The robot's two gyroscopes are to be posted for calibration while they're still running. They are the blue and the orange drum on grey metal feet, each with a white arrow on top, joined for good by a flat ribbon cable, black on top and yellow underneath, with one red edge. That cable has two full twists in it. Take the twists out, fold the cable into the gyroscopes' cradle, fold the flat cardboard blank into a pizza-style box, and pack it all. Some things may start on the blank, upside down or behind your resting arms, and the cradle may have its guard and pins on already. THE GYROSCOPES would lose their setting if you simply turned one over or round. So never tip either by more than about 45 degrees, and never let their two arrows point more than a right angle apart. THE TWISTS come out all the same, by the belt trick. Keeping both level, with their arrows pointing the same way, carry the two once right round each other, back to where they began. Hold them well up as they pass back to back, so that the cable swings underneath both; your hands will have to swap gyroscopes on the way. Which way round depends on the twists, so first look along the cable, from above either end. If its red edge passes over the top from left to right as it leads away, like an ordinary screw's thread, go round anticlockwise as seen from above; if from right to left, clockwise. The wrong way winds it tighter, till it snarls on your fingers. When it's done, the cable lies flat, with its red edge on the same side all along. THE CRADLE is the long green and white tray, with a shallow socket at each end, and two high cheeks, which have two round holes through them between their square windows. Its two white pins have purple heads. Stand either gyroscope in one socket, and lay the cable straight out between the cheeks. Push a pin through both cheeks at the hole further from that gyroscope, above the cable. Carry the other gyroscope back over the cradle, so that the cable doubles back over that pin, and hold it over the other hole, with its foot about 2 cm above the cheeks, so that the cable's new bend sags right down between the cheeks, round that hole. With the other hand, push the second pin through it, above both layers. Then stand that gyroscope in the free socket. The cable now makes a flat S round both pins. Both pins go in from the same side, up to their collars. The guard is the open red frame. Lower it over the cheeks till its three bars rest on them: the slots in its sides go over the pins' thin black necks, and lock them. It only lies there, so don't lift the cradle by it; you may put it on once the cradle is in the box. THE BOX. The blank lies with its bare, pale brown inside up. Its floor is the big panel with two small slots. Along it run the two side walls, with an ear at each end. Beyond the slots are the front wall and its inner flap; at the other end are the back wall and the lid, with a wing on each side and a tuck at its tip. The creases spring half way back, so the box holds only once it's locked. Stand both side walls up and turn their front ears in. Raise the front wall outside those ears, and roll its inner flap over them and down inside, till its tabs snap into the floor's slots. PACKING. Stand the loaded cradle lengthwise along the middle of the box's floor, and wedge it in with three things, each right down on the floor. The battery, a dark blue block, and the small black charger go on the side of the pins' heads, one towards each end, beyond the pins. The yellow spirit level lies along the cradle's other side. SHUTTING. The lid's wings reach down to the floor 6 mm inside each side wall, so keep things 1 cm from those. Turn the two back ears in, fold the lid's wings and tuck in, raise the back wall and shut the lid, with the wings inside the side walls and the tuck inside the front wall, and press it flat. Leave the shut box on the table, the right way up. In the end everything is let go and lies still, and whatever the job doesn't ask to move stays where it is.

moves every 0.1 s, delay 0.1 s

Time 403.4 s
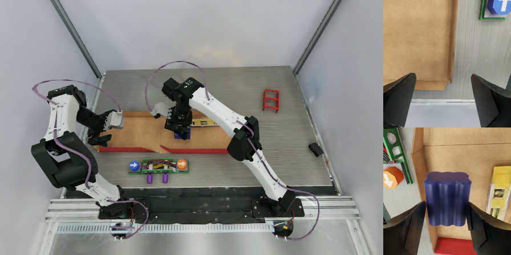C560 R491686351470595488507515599055 L415680343542591500502499400080

R494484490499498504490
R494484491499498504490
R494485491499498504490
R494485491499498504490
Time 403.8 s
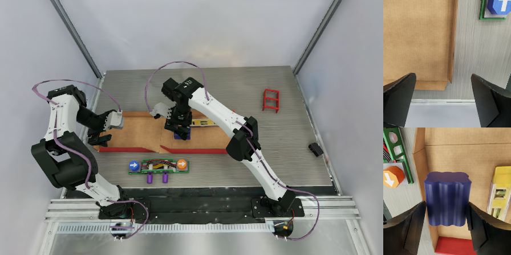C560 R491686351471595487507515599055 L415680343542591500502499400080

R493485492500498504490
R493486492500498505490
R493486492500499505490
R493486492500499504490
